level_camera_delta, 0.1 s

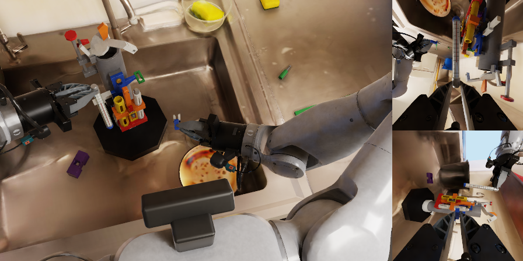R -34 827 412, -93 19 32, -18 -98 7, 7. L -211 698 436, 77 30 56, -62 18 76, 15. Camera 1115, 0 90 44, 100 0 0

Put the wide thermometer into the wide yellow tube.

R498496502502498504493 L506490508505505502485
